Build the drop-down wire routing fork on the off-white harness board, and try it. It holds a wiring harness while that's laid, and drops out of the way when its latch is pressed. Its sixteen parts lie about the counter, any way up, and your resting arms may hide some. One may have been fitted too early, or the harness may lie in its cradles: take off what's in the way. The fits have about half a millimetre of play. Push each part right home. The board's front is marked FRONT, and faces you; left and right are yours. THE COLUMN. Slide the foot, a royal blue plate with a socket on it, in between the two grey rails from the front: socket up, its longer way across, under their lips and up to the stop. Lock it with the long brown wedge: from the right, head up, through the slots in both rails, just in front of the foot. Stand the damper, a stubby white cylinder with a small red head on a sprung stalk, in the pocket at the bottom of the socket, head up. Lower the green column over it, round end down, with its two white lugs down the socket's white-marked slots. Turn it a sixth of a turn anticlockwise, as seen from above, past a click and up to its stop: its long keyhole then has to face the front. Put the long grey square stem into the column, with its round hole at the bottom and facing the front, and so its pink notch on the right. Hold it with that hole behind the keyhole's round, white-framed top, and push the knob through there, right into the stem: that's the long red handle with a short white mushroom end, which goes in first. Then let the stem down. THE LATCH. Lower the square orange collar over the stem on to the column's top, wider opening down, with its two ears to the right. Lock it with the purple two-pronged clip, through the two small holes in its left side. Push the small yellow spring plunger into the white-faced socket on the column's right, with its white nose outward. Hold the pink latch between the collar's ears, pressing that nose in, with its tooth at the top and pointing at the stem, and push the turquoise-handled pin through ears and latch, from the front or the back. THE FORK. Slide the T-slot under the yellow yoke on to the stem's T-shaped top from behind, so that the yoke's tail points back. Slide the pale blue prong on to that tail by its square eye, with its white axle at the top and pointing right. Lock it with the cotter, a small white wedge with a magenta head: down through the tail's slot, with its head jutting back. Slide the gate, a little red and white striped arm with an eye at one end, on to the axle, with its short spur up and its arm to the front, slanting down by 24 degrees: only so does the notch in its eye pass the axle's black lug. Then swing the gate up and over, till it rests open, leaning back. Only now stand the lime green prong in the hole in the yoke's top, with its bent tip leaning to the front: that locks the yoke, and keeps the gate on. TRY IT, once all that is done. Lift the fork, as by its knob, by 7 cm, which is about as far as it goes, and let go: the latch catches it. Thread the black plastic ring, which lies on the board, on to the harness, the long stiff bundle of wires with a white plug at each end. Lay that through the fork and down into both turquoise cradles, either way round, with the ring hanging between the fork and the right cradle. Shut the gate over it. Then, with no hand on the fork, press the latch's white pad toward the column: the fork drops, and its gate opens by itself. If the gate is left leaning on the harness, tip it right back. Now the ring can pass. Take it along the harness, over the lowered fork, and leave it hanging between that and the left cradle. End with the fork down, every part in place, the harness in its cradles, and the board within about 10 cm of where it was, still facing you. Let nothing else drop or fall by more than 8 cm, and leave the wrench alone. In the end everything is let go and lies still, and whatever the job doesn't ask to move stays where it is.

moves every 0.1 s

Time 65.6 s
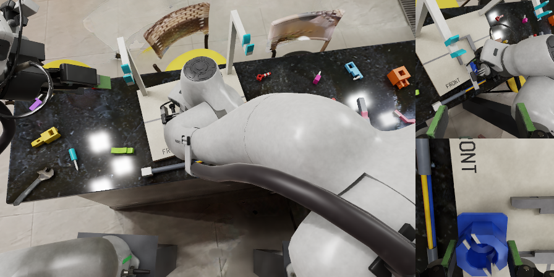C571 R496718329500600497476503597055e546577256 L447628321554578531584448485073e435584184

R497508499504496500490
R497508500504496500490
R497505499503496501490
R497502499503497501490
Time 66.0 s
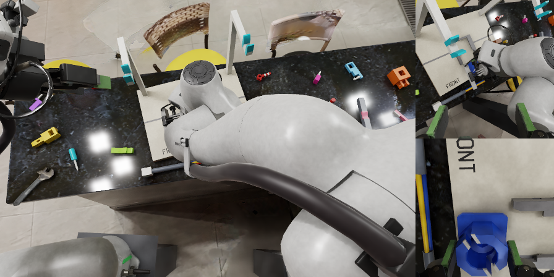C571 R496720330501600498476502597055e545578257 L447628321554578531584448485073e435584184

R496500499503497501490
R496498499503497501490
R495498498503496501490
R495498498503496501490
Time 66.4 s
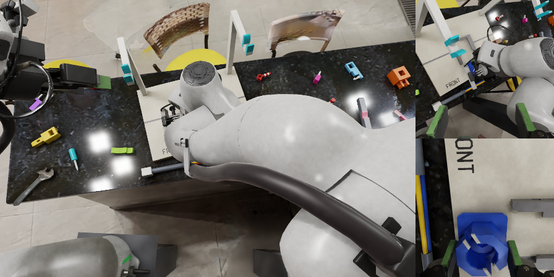C571 R496720330500600499475501597055e544578257 L447628321554578531584448485073e435584184

R497498498502497501490
R500499497
R503499497
R503498497
